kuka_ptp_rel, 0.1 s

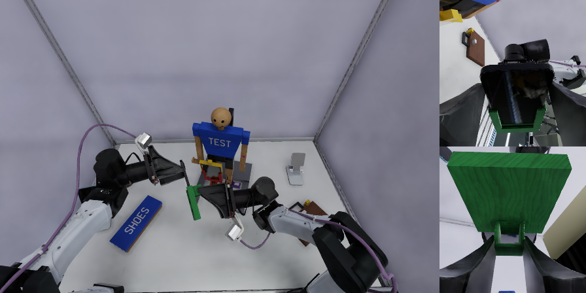R joints 34 92 43 63 -68 -102, 252 33 290, -20 97 10, -40 -17 90, 30. L joints -8 76 54 20 61 -63, 308 101 328, 37 -93 -1, -40 -17 90, 70. Camera -79 -18 836, 69 -1 -72, -2 -100 0

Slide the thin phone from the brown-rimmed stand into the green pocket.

R: PTP_REL {A1 -0.07, A2 -0.09, A3 -0.03, A4 -0.03, A5 -0.06, A6 0.04}
R: GRIP(0.0)
L: PTP_REL {A1 -0.15, A2 -0.37, A3 -0.46, A4 0.03, A5 -0.04, A6 -0.09}
L: GRIP(66.0)
